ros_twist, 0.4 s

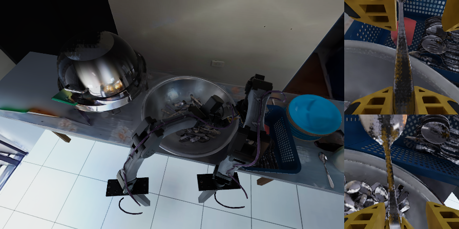R 253 -358 220, 6 -9 -99, -99 -15 -5, 37. L 261 -296 182, 13 -80 -59, -99 -15 -2, 14. Camera -185 -3 961, 54 -1 -84, -5 -100 -2

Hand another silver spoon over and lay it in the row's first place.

right_twist: {linear: {x: 0.003, y: -0.002, z: -0.028}, angular: {x: 0.01, y: 0.01, z: 0.00}}
right_gripper: {position: 0.038}
left_twist: {linear: {x: 0.000, y: 0.000, z: 0.000}, angular: {x: 0.00, y: 0.00, z: 0.00}}
left_gripper: {position: 0.000}
